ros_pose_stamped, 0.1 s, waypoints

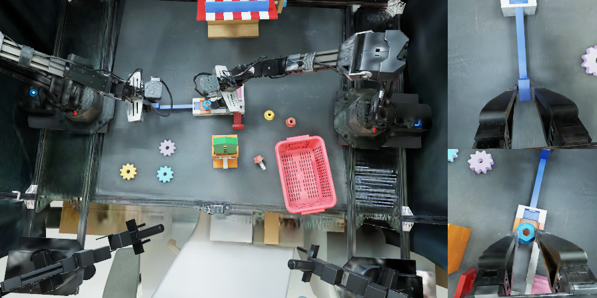R 17 49 62, -22 63 -74, 94 34 1, 21. L 3 230 41, 4 -44 -90, -100 -9 0, 16. Camera -311 -21 1048, 18 1 -98, 6 -100 0
right_pose: {position: {x: 0.0174, y: 0.0489, z: 0.0618}, orientation: {x: -0.533, y: -0.766, z: -0.211, w: 0.292}}
right_gripper: {position: 0.0211}
left_pose: {position: {x: 0.0026, y: 0.2301, z: 0.0406}, orientation: {x: 0.719, y: -0.657, z: 0.165, w: 0.152}}
left_gripper: {position: 0.0160}

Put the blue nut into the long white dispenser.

right_pose: {position: {x: 0.0180, y: 0.0512, z: 0.0547}, orientation: {x: -0.535, y: -0.764, z: -0.212, w: 0.291}}
right_gripper: {position: 0.0096}
left_pose: {position: {x: 0.0025, y: 0.2346, z: 0.0367}, orientation: {x: 0.722, y: -0.657, z: 0.161, w: 0.145}}
left_gripper: {position: 0.0072}
